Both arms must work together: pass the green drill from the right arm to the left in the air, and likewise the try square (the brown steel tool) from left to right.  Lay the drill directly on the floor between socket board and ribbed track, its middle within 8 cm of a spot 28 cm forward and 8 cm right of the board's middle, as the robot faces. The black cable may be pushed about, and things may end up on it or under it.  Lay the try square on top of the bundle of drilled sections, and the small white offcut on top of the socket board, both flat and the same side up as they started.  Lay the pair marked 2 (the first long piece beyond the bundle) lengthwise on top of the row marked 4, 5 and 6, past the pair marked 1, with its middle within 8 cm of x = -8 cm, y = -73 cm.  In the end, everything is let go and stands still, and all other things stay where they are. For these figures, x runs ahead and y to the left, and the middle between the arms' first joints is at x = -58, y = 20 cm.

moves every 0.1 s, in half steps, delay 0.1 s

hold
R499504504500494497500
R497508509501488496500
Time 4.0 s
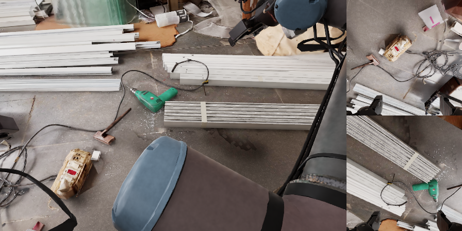C554 R549601392473587540416499445088 L410598299471585543417500445088

R493514516503480491500
R490518521504470487500
R486524528505462483500
R483530534507452482500
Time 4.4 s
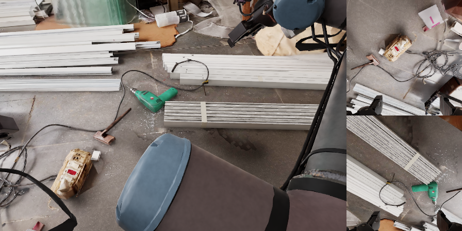C554 R548603394472588539422502438088 L410598299471585543417500445088

R479538541508444477500
R475544546510436476500
R469552551510428473500
R462558556511422472500
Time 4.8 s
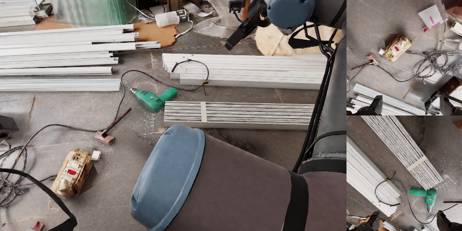C554 R546608399472589535439511421088 L410598299471585543417500445088

R457564558511414469500
R450572563512408467500
R443578564514404466500
R436584566515398467500
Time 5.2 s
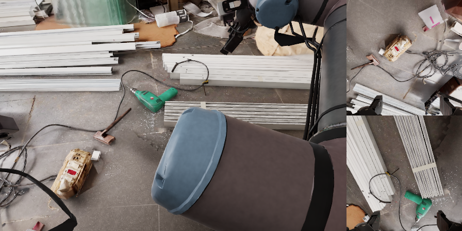C554 R540616406472592529473521406088 L410598299471585543417500445088

R429590564517394466500
R420596565517390466500
R413602560517386466500
R406606559515384467500
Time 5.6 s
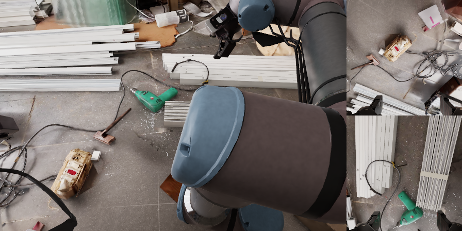C554 R532627414474594523519528406088 L410598299471585543417500445088

R400610553517382469500
R395614551515380470500
R392618545515380470500
R386620540514380472500
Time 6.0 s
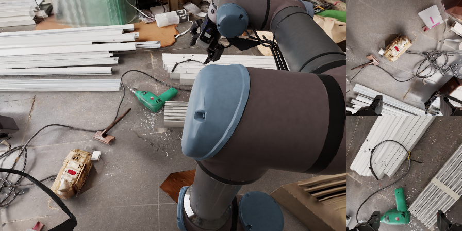C554 R520641420477596516565528429088 L410598299471585543417500445088

R383622534515380473500
R382622527514382474500
R381622521514384474500
R383620514512386476500
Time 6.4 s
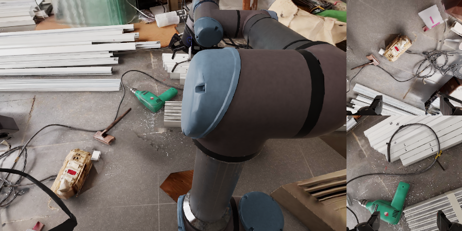C554 R506656424481597511593522471088 L410598299471585543417500445088

R386618508511390477500
R388616503510394479500
R391612497508398480500
R397606494508404483500
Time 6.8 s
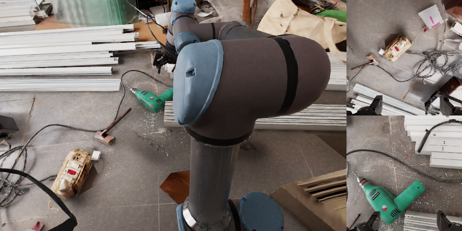C554 R492670425486599508598513516088 L410598299471585543417500445088

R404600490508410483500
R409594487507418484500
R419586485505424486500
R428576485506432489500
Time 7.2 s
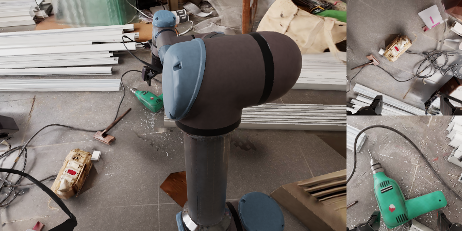C554 R481682424490599506586506551088 L410598299471585543417500445088

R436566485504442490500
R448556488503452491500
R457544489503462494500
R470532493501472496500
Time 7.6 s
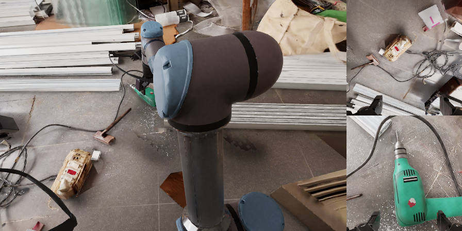C554 R474689422493600506572502569088 L410598299471585543417500445088

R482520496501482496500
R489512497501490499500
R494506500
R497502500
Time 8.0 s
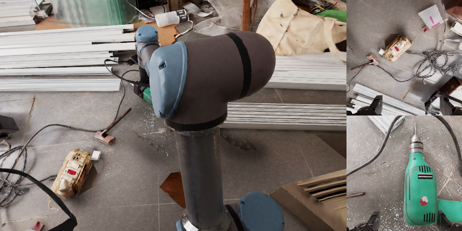C554 R471692421493600506567500574088 L410598299471585543417500445088

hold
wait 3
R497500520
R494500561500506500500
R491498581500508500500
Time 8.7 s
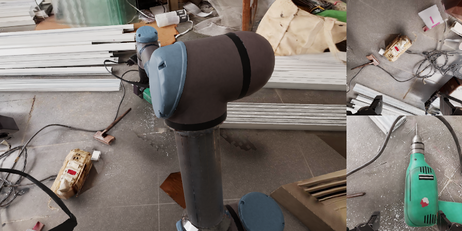C554 R471692422493600506566500575088 L410598299471585543417500445088

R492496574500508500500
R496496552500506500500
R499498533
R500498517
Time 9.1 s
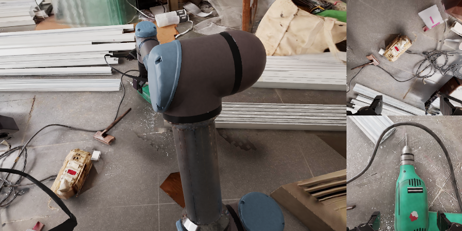C554 R470692430493600506568500573088 L410598299471585543417500445088

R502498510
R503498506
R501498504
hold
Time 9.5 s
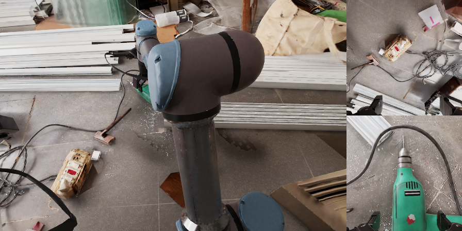C554 R470692431493600506569500573088 L410598299471585543417500445088

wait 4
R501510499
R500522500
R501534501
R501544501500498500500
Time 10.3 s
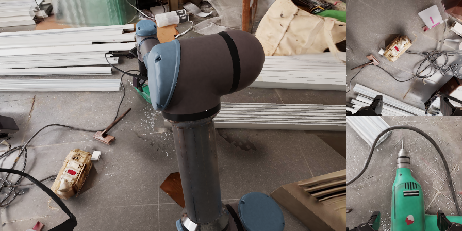C554 R470693432493600506569500572088 L410598299471585543417500445088

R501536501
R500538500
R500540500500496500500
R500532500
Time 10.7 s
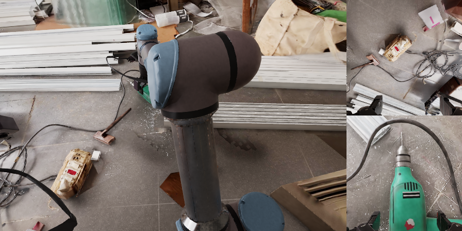C554 R470698432493600506568500573088 L410598299471585543417500445088

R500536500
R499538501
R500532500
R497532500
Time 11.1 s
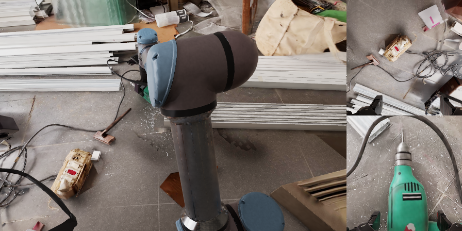C554 R470702432493600506568500574088 L410598299471585543417500445088

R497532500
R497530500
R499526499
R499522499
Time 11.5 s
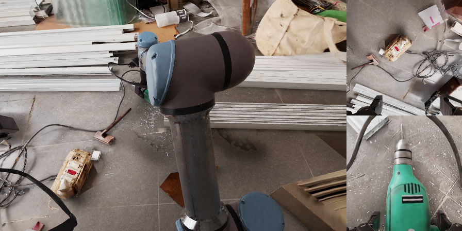C554 R470705432493600506568500574088 L410598299471585543417500445088

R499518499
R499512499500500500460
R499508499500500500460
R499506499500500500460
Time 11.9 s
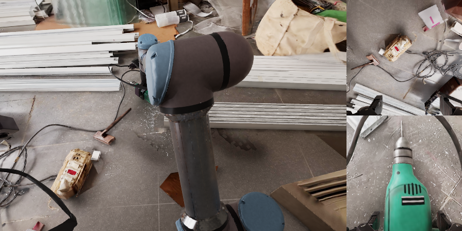C554 R470707432493600506568500574088 L410598299471585543417500445088

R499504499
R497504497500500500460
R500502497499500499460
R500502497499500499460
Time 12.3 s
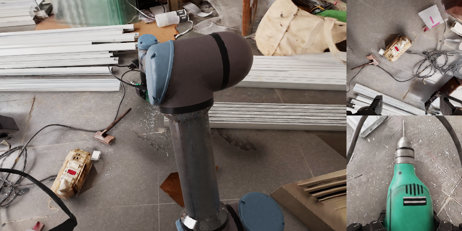C554 R470707432493600506568500574067 L410598299471585543417500445088

R500502497499500499460
hold
hold
hold
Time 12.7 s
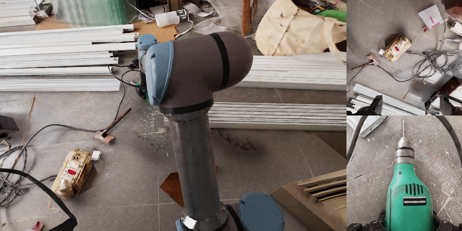C554 R470707432494600506568500574067 L410598299471585543417500445088

hold
R501496496
R503488494500496500490
R510486487500494500490
R515486481500490500490
R520484480500488500490
R524484481501488501490
R518470487501490501490
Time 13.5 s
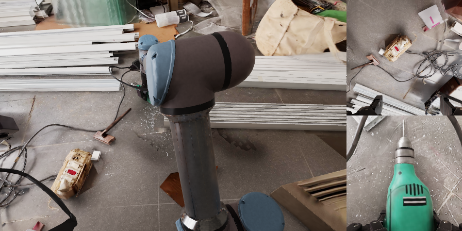C554 R472706430494600505565500576067 L410598299471585543417500445088

R513460493501494501490
R506438497507496507490
R501422501511498514490
R500412503520498525490
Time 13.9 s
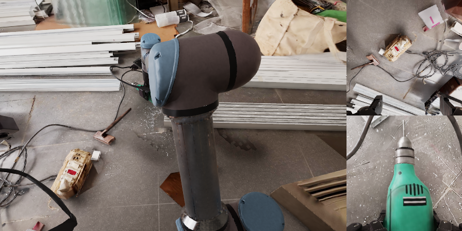C554 R473702428492600506563500578067 L410598299471585543417500445088

R497404506529500534490
R497402506534500542490
R496400507537500545490
R482406499529484536490
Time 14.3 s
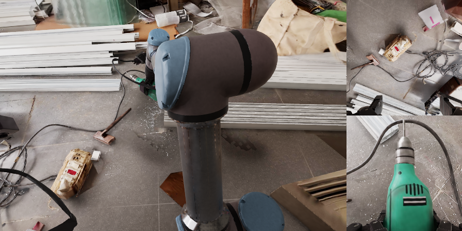C554 R473692429478596516563501578067 L410598299471585543417500445088

R469414492520468525490
R456422485513454515490
R447428479507444510490
R442430477504440504490
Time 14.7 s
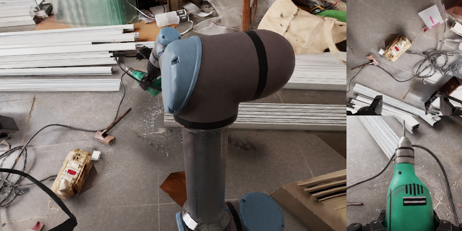C554 R470683427466592519552501586067 L410598299471585543417500445088

R439428477503436503490
R437430475503436503490
R437430475503434503490
R437430475503434503490
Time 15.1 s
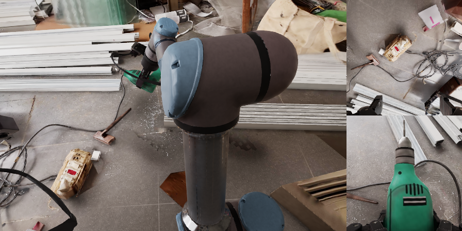C554 R463676424462592510528501596067 L410598299471585543417500445088

R437430475501434501490
R440434475501438501490
R442438477501440501490
R452448481501450501490
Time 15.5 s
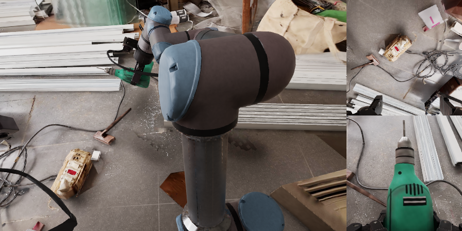C554 R456669421460592500501501600067 L410598299471585543417500445088

R460454483501458501490
R472466489501470501490
R482476493501482501490
R489484497501490501490
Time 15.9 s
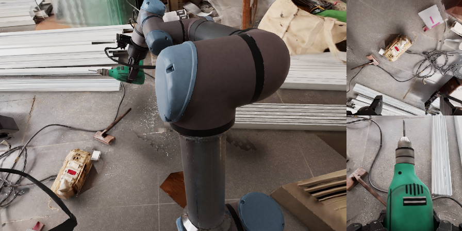C554 R452665419460591493485501599067 L410598299471585543417500445088

R493488499
R496490501
R496492501
R497492503
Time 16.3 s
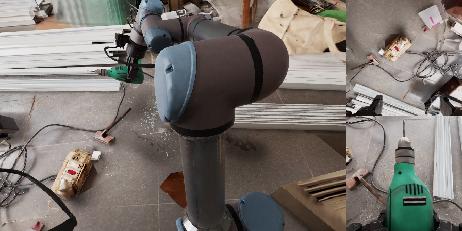C554 R451664419460591493483501599067 L410598299471585543417500445088

R497494503
R499496501
hold
hold
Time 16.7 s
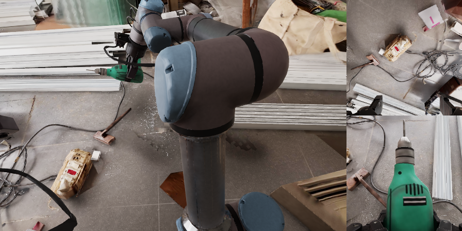C554 R451663419460591493483500599067 L409598299471585543417500445088

hold
L499498504
L497494517501498493500
L496488538503494486500
L492480565504490476500
L491476595504486465500
L489474623504480456500
L488476653502476446500
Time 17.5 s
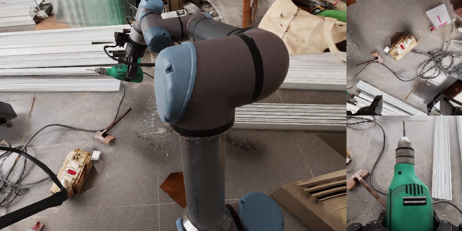C554 R451663419460591493483500599067 L408595307479587544420510441088

L489482680499470438500
L492494705495466431500
L498512728491462427500
L507532745485458424500
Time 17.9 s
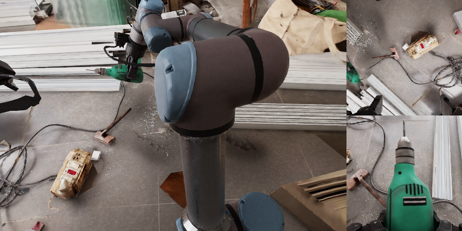C554 R451663419460591493483500599067 L407593329497591542433529432088

L517556757479454421500
L516552701481464439500
L528570703477462438500
L541590707471462438500
